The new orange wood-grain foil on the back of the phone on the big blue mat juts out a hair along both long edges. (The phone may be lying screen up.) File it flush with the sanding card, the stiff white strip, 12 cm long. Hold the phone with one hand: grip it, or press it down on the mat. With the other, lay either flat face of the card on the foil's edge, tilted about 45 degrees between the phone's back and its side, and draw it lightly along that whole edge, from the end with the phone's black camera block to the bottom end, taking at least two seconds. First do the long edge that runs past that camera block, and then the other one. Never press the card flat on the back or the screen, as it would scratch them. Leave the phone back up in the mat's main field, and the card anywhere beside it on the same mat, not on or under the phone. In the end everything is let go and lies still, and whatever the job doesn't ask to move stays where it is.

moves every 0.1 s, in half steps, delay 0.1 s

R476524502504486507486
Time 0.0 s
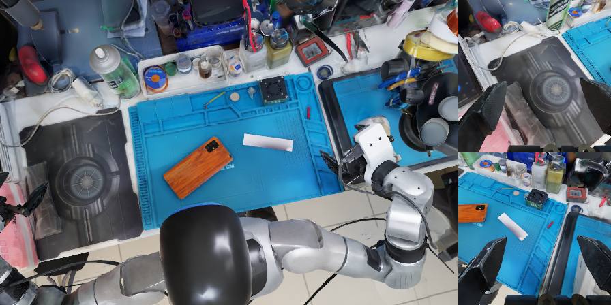C579 R552672293454560565582500557083e575667232 L396677274524561576596495474082e415668212

R449548503510474513486
R421574506514456517470
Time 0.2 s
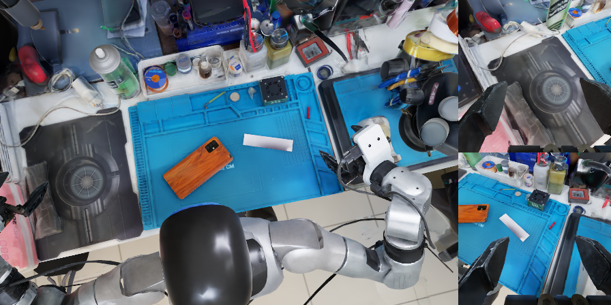C579 R550674293450558565580502560074e575670232 L396677274524561576596495474082e415668212

R407588509514446514477
R407594512511438511482
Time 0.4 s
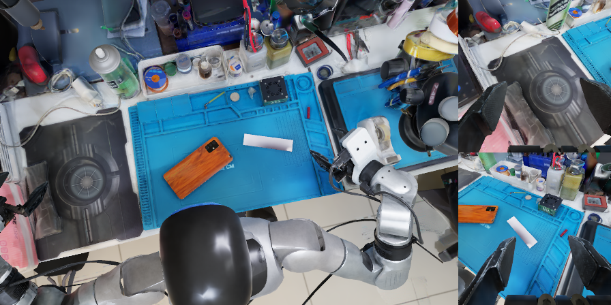C579 R544680294439551561572503569055e573677231 L396677274524561576596495474082e415668212

R411596513509434506493
R424592517504434499500
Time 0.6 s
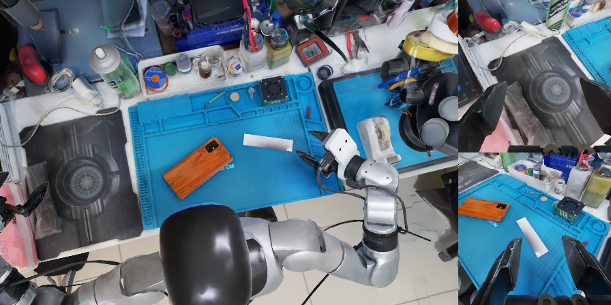C579 R536688296427546550558503581045e571682232 L396677274524561576596495474082e415668212

R436592519501436493500
R448584516500444492500
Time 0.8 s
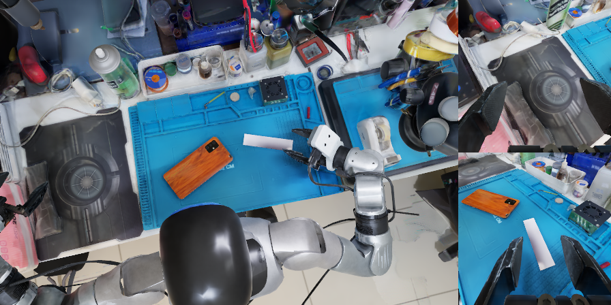C579 R529695298418545537542502591043e570685237 L396677274524561576596495474082e415668212

R456580510499454493500
R467562504499468496500
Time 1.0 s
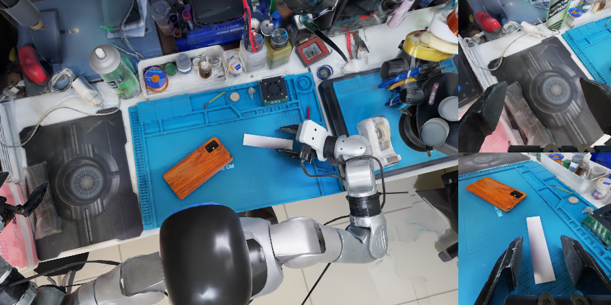C579 R525702300414546523527501596043e569687244 L396677274524561576596495474082e415668212

R477546500500478497500e497500528
R487522499499488499500e503494514
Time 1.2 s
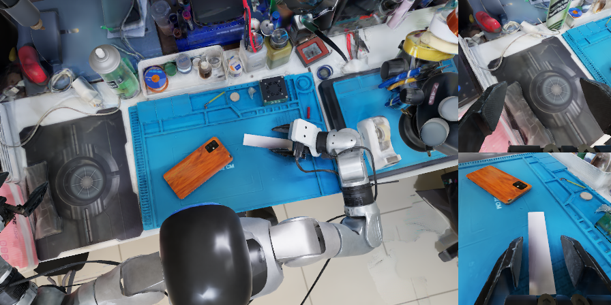C579 R522707300413548515518501598043e568688247 L396677274524561576596495474082e415668212

R493504499501494499500
R493492501
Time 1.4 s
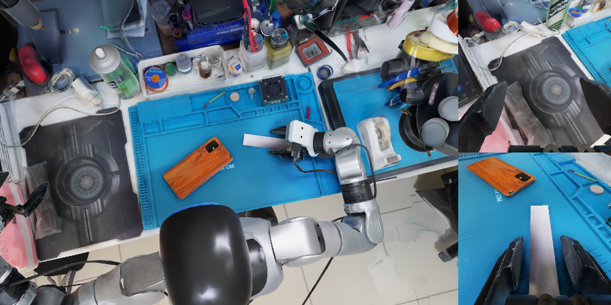C579 R522710300414549512515502599043e568688248 L396677274524561576596495474082e415668212

R494490500
R494490500
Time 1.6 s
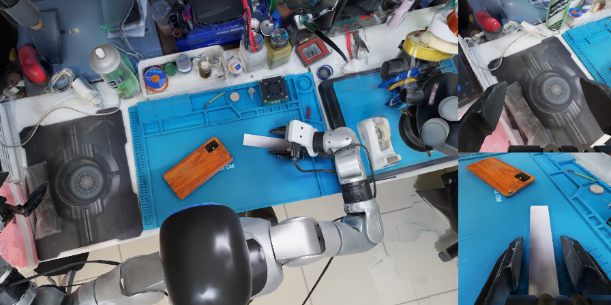C579 R522710300414549512515503599043e568688248 L396677274524561576596495474082e415668212

R494490500
R496490501
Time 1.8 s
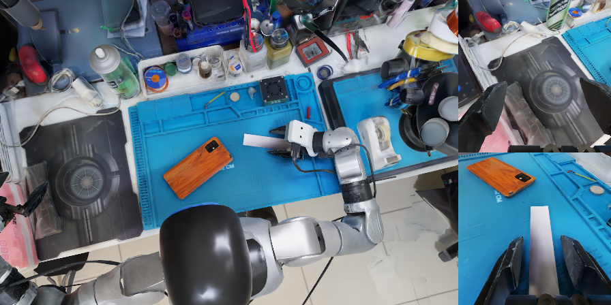C579 R521710300414549512515502599043e568688248 L396677274524561576596495474082e415668212

R497494503
R499496501
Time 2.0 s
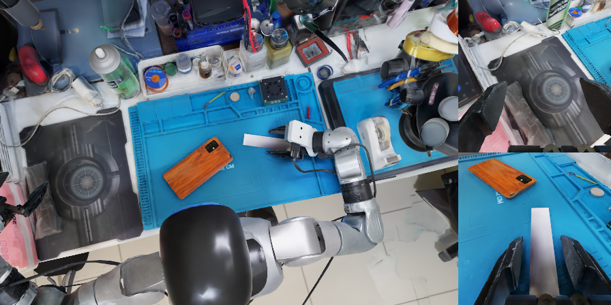C579 R521710300413549512514502599043e568688249 L396677274524561576596495474082e415668212

hold
hold
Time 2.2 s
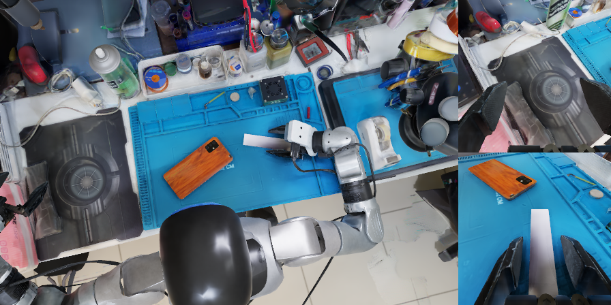C579 R521709300413548512514501599043e568688249 L396677274524561576596495474082e415668212

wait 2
R503504500499500501493
R504510499499498501493
R504510499
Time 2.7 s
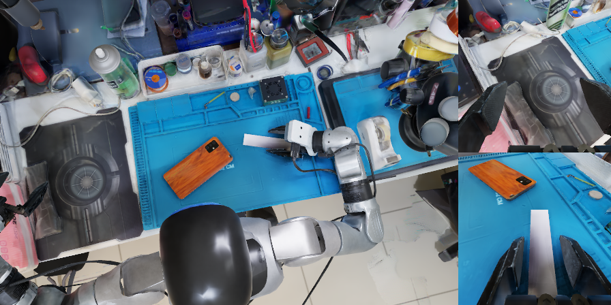C579 R521709300413548512514501599039e568688249 L396677274524561576596495474082e415668212

R501512499
R501514499
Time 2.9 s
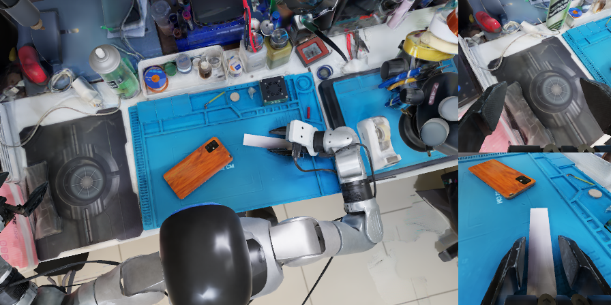C579 R521710300413547512514501599037e568688249 L396677274524561576596495474082e415668212

R501516499e504494499
R501516499e506492500
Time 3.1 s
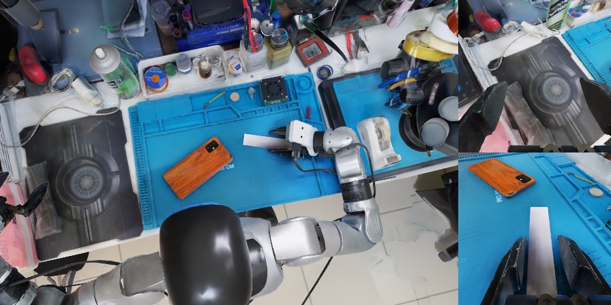C579 R522711300413548512514501599037e568688249 L396677274524561576596495474082e415668212

R499514499
R499512499
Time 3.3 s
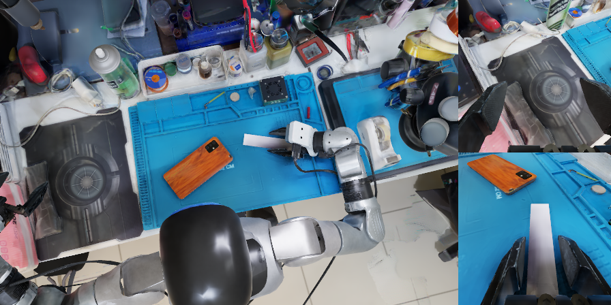C579 R522712300413548511513500599037e569687249 L396677274524561576596495474082e415668212

R499514499
R500500500500500500500
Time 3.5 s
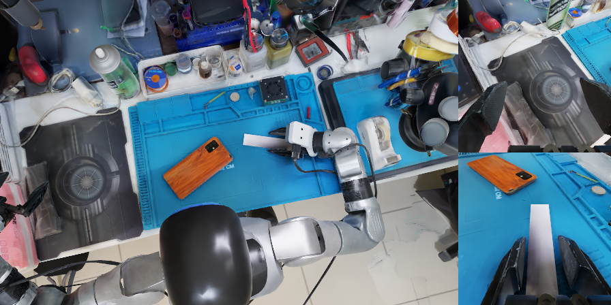C579 R522712300413547511513500599037e569687249 L396677274524561576596495474082e415668212

hold
hold
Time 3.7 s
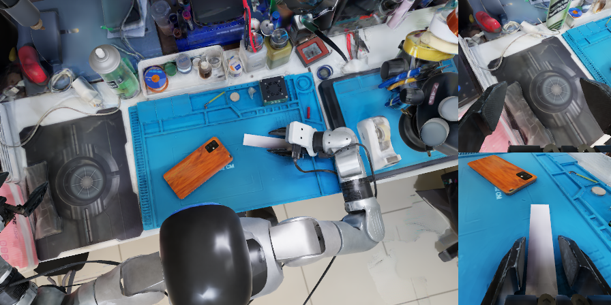C579 R521712300413547511512500599037e569687249 L396677274524561576596495474082e415668212

hold
R500504500500500500464
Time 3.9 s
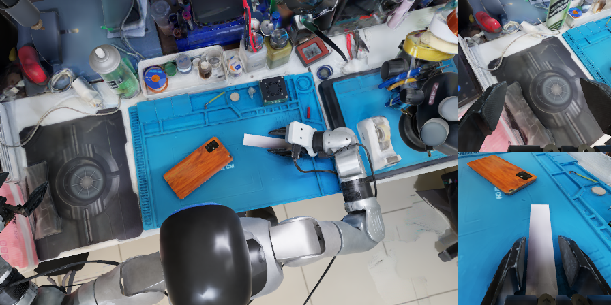C579 R521712300413547511513500599037e569687249 L396677274524561576596495474082e415668212

R500506500500500500464
R500506500500500500473
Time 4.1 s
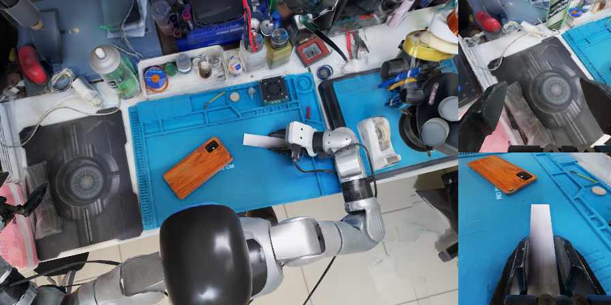C579 R521712300413547511513500599028e569687249 L396677274524561576596495474082e415668212

R500506500500500500473
R500506500499500499473
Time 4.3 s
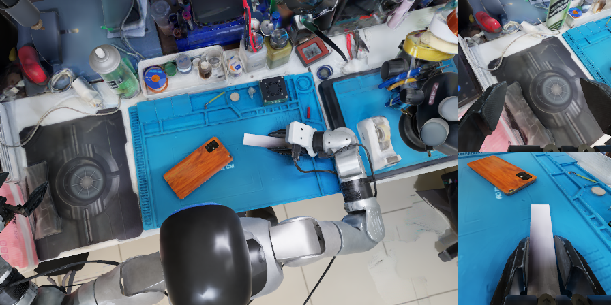C579 R521712300412547511513499599028e569687249 L396677274524561576596495474082e415668212

R500506500
R501506499
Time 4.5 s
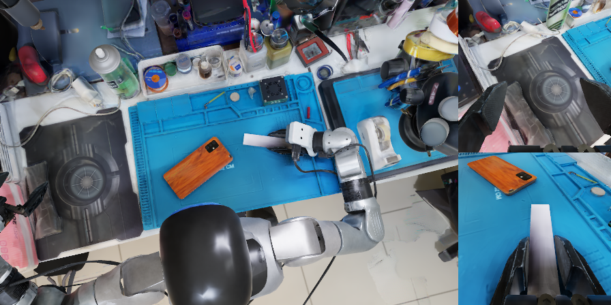C579 R521712300412547511513499599028e569687249 L396677274524561576596495474082e415668212

R501504499
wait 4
R499490499 L533512501503514500481
R499478499499498499490 L562524503506528503481
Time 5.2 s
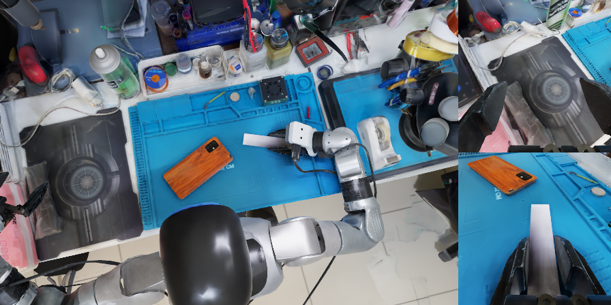C579 R521712300412547511512499599028e569687249 L396678274524561576596495474078e415668212

R497468497499496499490 L602538505510544504461
R496460496499494501490 L622544508511552506470
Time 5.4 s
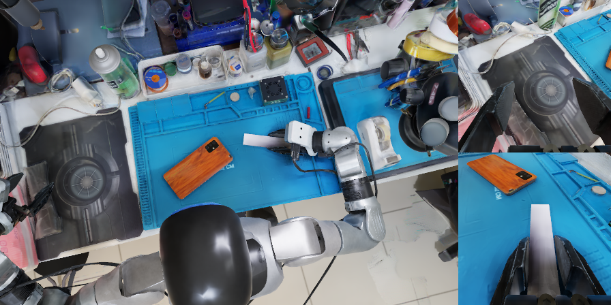C579 R521711300413549511513501599028e569686249 L402680274531559575594495465059e416672210

R493460496500492503490 L634546507511556506460e518534473
R492464497500492503490 L637546507511558506470e515522476
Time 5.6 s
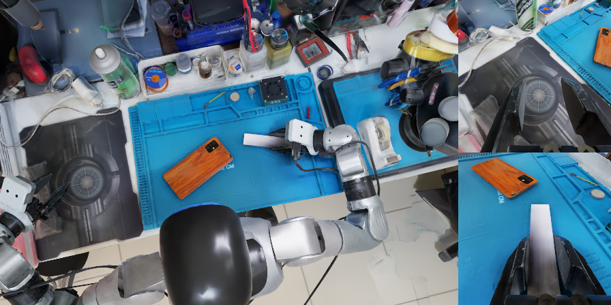C579 R521709300413549509511502599028e570685250 L412685275541557571588498452032e418676208

R493474499501494501490e510478510 L643542504510556501474
R496482499e509480506 L644538502510552499488
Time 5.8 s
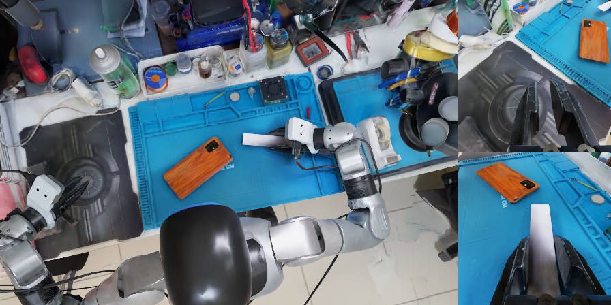C579 R521706300413549507509502600028e570684251 L424689275551557565578501438006e419678206

R496488499 L646538498504546496500
R496490499 L644538494500542492500
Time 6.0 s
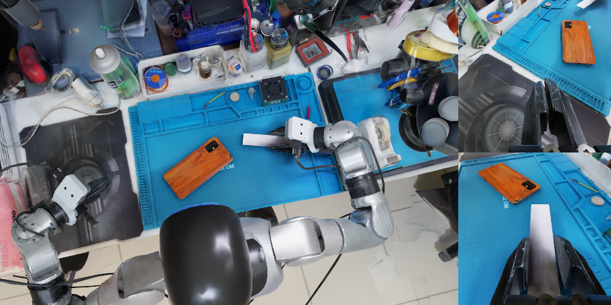C579 R521706299413550506509502600028e571682251 L436692276560555558568503427000e420680206

R497490500 L639540491499538490500
R497490500 L630544488496534490500
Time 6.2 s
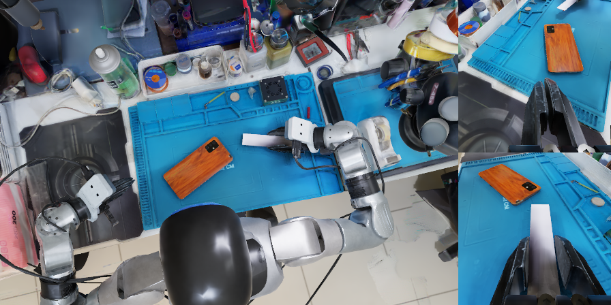C579 R521706299413549506508502600028e571682251 L448695276567553551559503419000e420682208

R499492501 L600548490496526493500
R499494501 L578552490496520493500
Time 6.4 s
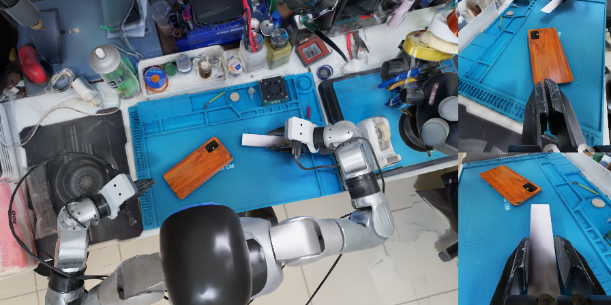C579 R520705299413549506508502600028e571682251 L458698275573552544551501414000e420684210

L542548494497510494500e501506504
L524540496500506497500e501502499
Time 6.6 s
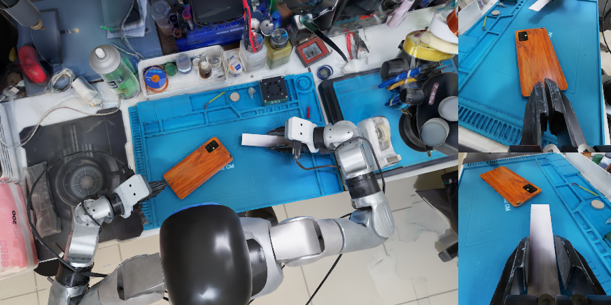C579 R520705299413549506508502600028e571682251 L464702275576551540547499412000e420685211

Re504490501 L508522497
Re504490501 L506508500
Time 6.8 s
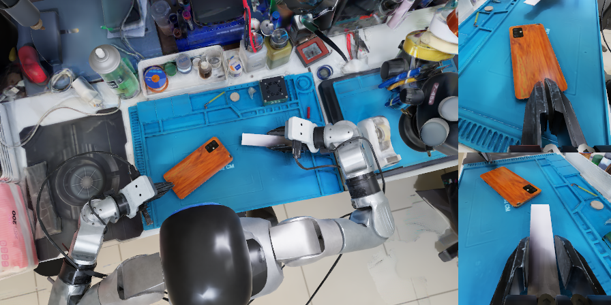C579 R520704299413548506508501600028e571681251 L465706274577551539546499411000e420685211

L504502499
R501504499 L504502499
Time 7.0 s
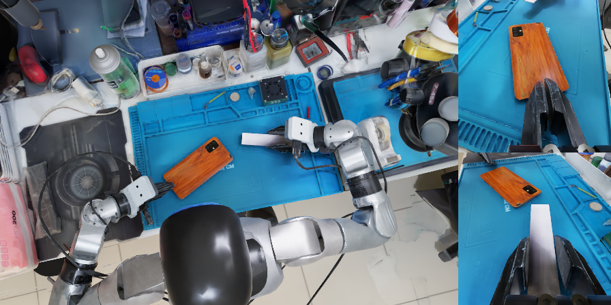C579 R520704299413549506507501600028e572681252 L465706274577551539546499411000e420685211

R503504500
hold
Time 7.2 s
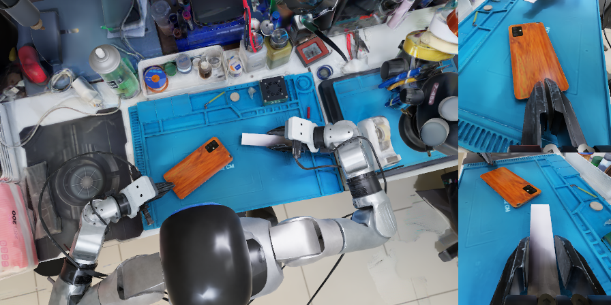C579 R520704299413548506508501600028e572681251 L466706274577551539546499411000e420685211

hold
hold
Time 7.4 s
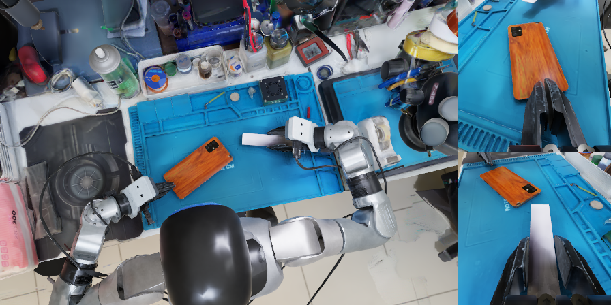C579 R520705299413548506508501600028e572681251 L466706274577551539546499411000e420685211

hold
R480494514486498497490 L501498496499498501500
R463488528473494493490 L503500492499496501500
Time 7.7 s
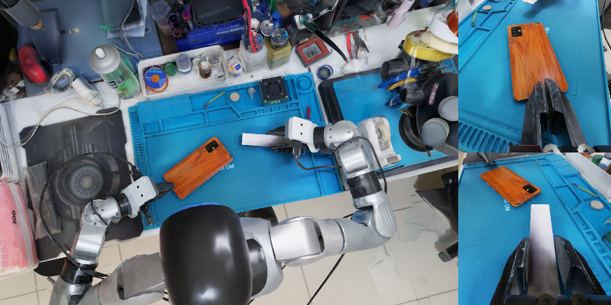C579 R520704300413548506507502600028e571680253 L466706274577551539546499411000e420685210

R448486541456492487490 L504504490499494501500
R442494541445492482490 L504508493
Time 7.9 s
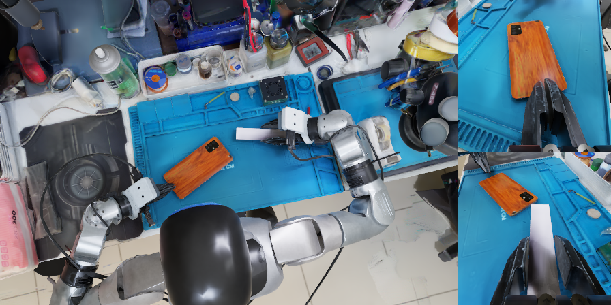C579 R515701304413550500504507600028e570679260 L466707273576552540547499412000e421685209

R445500536441490475490 L503516497
R452506528439490468490 L501520499
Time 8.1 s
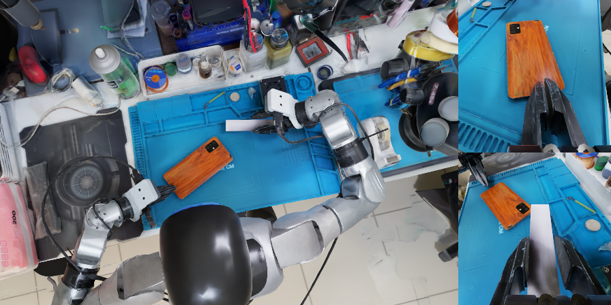C579 R509699308416552489501521598028e565677271 L466708273576551541548498412000e421685208

R468514519446490461490 L500522497e499492496
R476514510453490456490 L500520497e497490497
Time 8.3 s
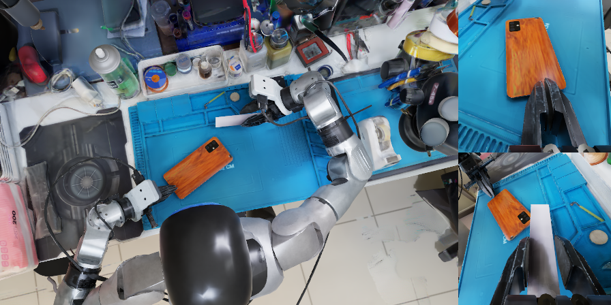C579 R503697311421556476498536593028e558673280 L467709273575551541548499413000e422685208

R484516496464490459490e438452548 L501514499
R483516486473490465490 L499514499
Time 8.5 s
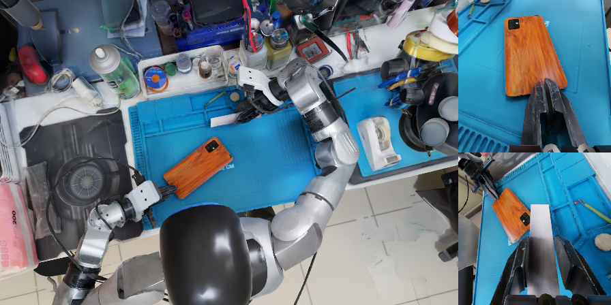C579 R501698312429562466499547588028e551670286 L467710273576550541548500412000e421685208

R483518475482494479490 L497514497
R477516469489496489490 L496514496493498501500
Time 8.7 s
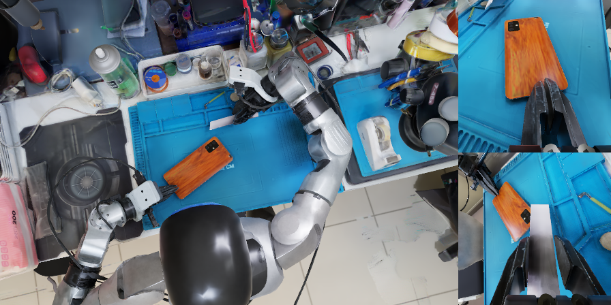C579 R500699310436566460502553584028e547666289 L467710273576549542547501412000e421685208

R482510473 L496512496493496501500
R480504477e504490499 L496512496493496501500
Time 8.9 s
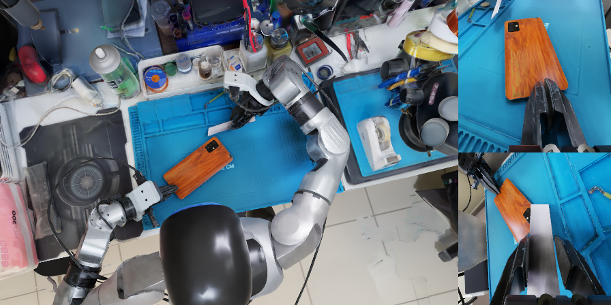C579 R498701308439566457503556582028e547666289 L467710273576549542547501412000e421685208

R484496487e503486500 L496512496493496501500
R491494494 L496512496494498503500e494490500
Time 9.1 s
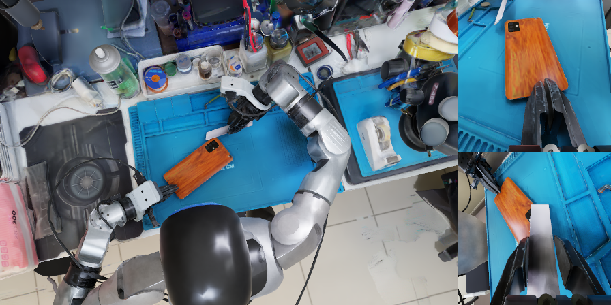C579 R497702306439566457503557582028e547666289 L467710273576549542548501412000e421685208

R494494500 L496512496493498501500e494490500
R496492504 L496512496493498501500
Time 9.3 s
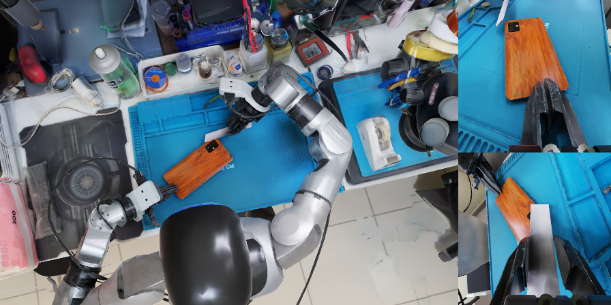C579 R497702305439566456503557582028e547666289 L467710273576549542547502412000e421684208

R496492504 L494512497493496501500
R496492504 L494514494492496503500
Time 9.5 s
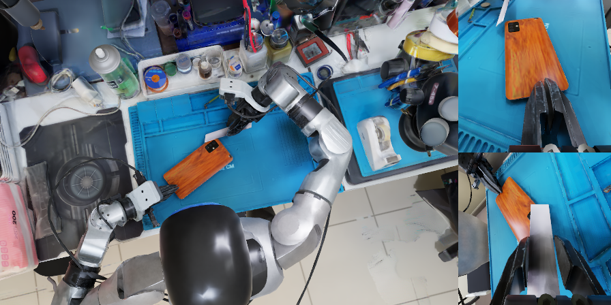C579 R497702305439566456503557582028e547666289 L467710273576549542547501412000e421684208

R497494503 L494514494492496503500
L494512494492498503500
